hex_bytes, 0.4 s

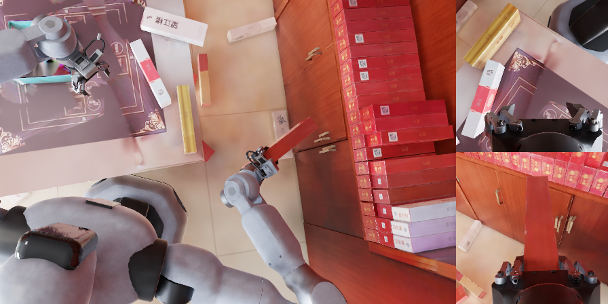R 337 1195 108, 52 75 40, 60 0 -80, 47. L -245 1213 326, 16 98 -15, -69 0 -72, 85. Camera 1573, 15 98 9, 99 -15 0

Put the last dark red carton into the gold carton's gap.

ADBB2B8E74FA810B54A4D7FC7FF7FD8008008000BD
